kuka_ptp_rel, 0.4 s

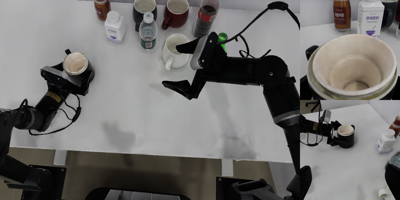R joints 15 75 -71 54 61 -73, 275 -68 287, 26 83 -50, 95 -30 -1, 94. L joints 0 97 -17 19 -60 -5, 357 235 56, 90 -31 -31, -33 -94 0, 89. Camera -19 -18 872, 33 1 -94, 6 -100 2

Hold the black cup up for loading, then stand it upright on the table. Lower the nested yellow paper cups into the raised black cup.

R: PTP_REL {A1 -0.05, A2 -0.02, A3 0.03, A4 0.02, A5 0.04, A6 -0.05}
R: GRIP(95.1)
L: PTP_REL {A1 -0.10, A2 0.10, A3 0.18, A4 -0.30, A5 -0.43, A6 0.20}
L: GRIP(77.7)
